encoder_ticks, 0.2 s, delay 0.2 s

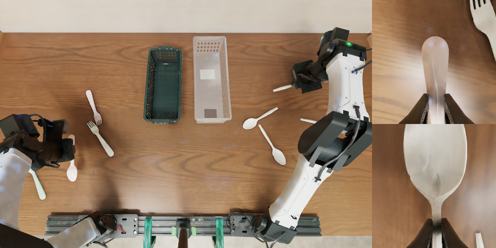R joints -17 144 133 -72 -4 56, 488 -411 63, 14 1 -99, -96 -26 -14, 10. L joints 30 86 53 -47 4 22, 241 386 68, 16 3 -99, 16 -99 0, 16. Camera 147 -6 750, 27 0 -96, 0 -100 0
1851,3689,3556,1234,2005,2686,10,2392,3030,2647,1508,2092,2301,16

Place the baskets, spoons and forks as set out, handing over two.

1850,3678,3578,1233,2001,2679,0,2392,3030,2646,1508,2092,2301,0
